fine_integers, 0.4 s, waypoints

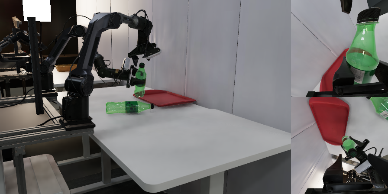R 428 -24 255, 25 54 -80, -95 -2 -31, 76. L 464 36 154, 84 -53 -14, -50 -65 -58, 58. Camera -284 -1280 379, 49 84 -22, 86 -50 0
42753,-2409,25479,-18819,16766,2404,7578,46381,3561,15399,-19433,13056,-20353,5832

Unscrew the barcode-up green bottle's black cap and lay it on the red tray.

43126,-1863,25625,-18499,16866,2592,7558,46973,4149,16112,-18783,12653,-20660,1766
